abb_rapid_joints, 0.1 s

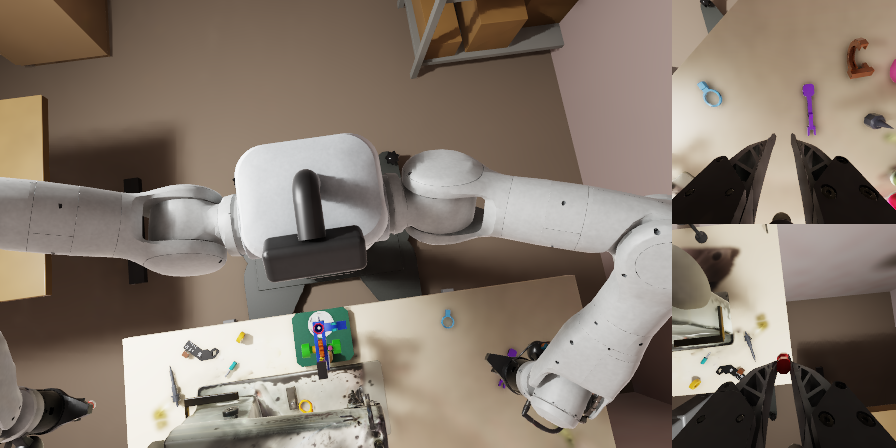R joints -78 39 43 -104 110 39 14, 291 -536 205, 26 -3 -97, -11 -99 0, 16. L joints -45 -32 83 -102 97 -40 18, 360 375 87, 6 -3 -100, 63 78 1, 24. Camera 113 18 1047, -16 2 -99, 14 99 0
T_ROB_R: MoveAbsJ [-78.5,39.1,43.0,-104.0,110.0,38.8,13.7], vmax, fine, tool0;
T_ROB_R: g_MoveTo 15.7;
T_ROB_L: MoveAbsJ [-45.4,-31.6,82.5,-101.7,97.2,-39.8,18.5], vmax, fine, tool0;
T_ROB_L: g_MoveTo 24.5;

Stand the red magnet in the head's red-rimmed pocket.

T_ROB_R: MoveAbsJ [-78.4,39.2,43.1,-104.0,109.9,38.8,13.7], vmax, fine, tool0;
T_ROB_R: g_MoveTo 0.0;
T_ROB_L: MoveAbsJ [-39.0,-31.3,81.2,-93.4,95.2,-37.9,18.1], vmax, fine, tool0;
T_ROB_L: g_MoveTo 25.0;
